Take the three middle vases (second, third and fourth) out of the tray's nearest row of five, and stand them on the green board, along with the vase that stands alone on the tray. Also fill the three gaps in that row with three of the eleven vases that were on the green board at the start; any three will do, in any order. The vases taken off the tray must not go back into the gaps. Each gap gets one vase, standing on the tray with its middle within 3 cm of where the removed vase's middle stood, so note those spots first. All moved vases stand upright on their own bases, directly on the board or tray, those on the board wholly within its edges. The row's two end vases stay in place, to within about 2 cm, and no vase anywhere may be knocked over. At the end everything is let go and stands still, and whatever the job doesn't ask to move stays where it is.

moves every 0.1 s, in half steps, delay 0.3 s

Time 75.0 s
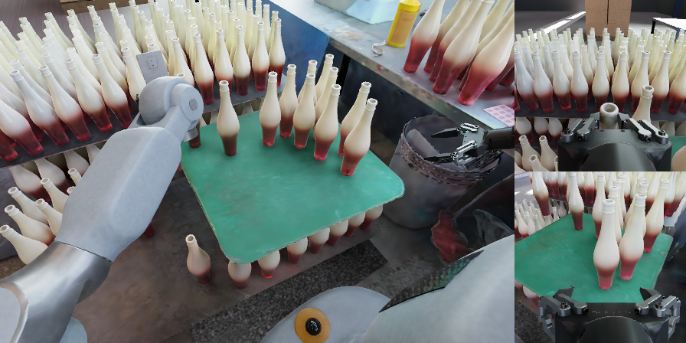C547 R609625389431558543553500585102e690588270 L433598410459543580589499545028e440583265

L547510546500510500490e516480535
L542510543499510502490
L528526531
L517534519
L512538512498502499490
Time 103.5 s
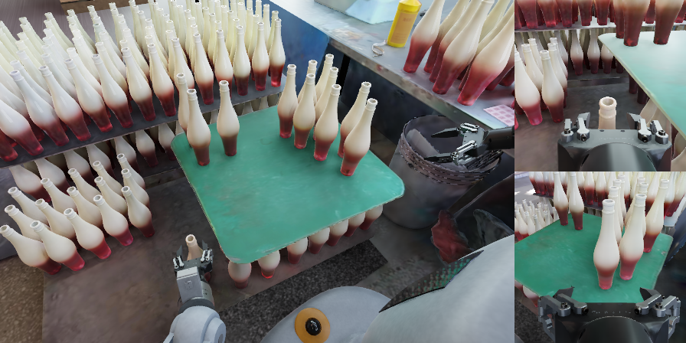C547 R609625389431558543553500585102e690588270 L452683350475544586596500528059e444610208

L495502513
L497500510
L497498505
L498496503
L498496503
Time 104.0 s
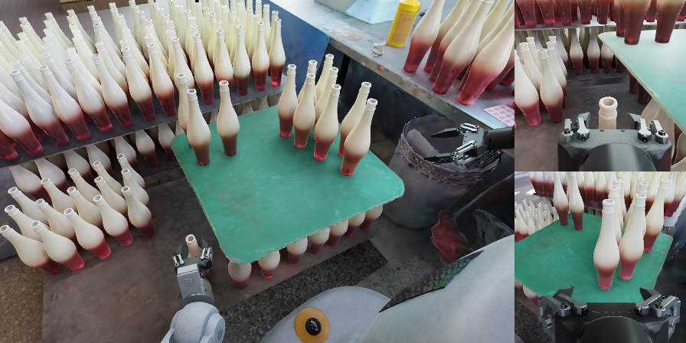C547 R609625389431558543553500585102e690588270 L451685353475544586596500528059e445612210

L498496503
L498496503
L498496503
hold
hold
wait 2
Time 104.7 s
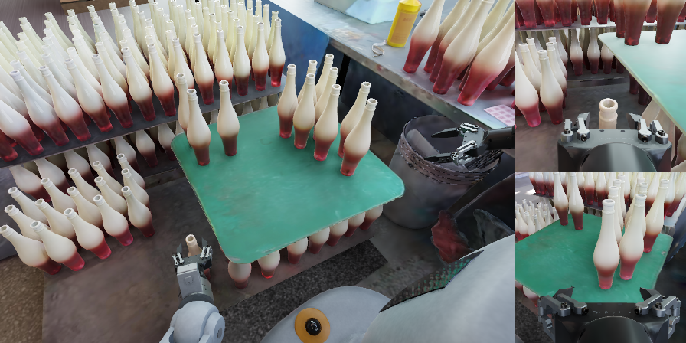C547 R609625389431558543553500585102e690588270 L451684353475544586596500528059e445612210

L500500500501500498460
L500500500501500498460
L498500499500500500460
L498502499500500500470
L498502499500500500473
L501502498500500500473
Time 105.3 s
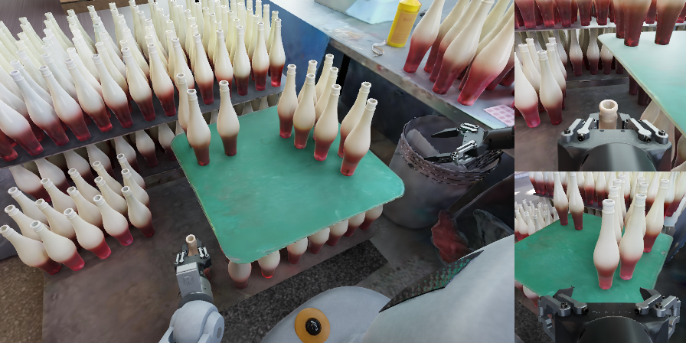C547 R609625389431558543553500585102e690588270 L451684353475543587596500528029e445612210

L501502498500500500473
L499490497
L499478497
L500446496
L500414500
L500394504
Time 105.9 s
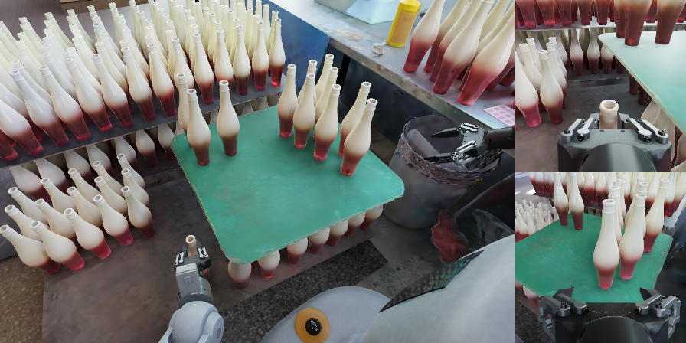C547 R609625389431558543553500585102e690588270 L451684352475544586596500528028e444611209

L502396504
L505422503
L504444505e504492486
L504470505e503502490
L501482505
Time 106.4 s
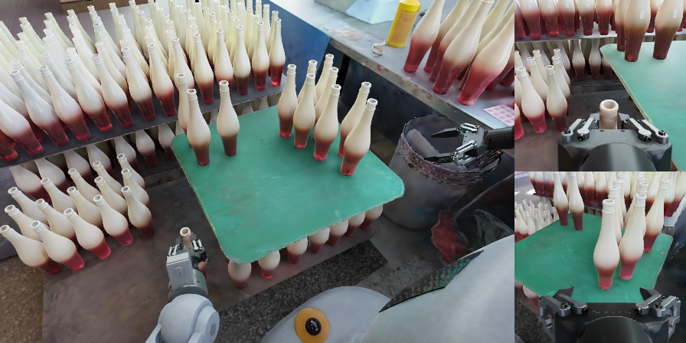C547 R609625389431558543553500585102e690588270 L450667350475545586596500528028e443603205

L502490504
L502490504
L502490504
L502490504
L502492504
L501494503
